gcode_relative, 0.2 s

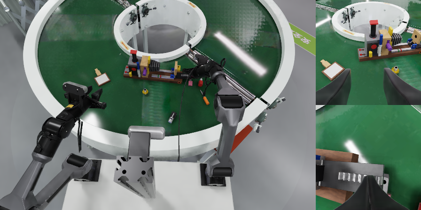R 525 -204 49, 44 34 -83, 7 -93 -35, 0. L 254 224 281, 89 -25 -38, -27 -96 1, 40. Camera -145 -39 921, 47 1 -88, 4 -100 1

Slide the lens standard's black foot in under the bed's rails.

T1 G91 G1 X-0.2 Y1.2 Z-0.2 A-0.2 B0.1 C0.1 S0.0
T2 G91 G1 X0.0 Y0.0 Z0.0 A0.0 B0.0 C0.0 S41.4
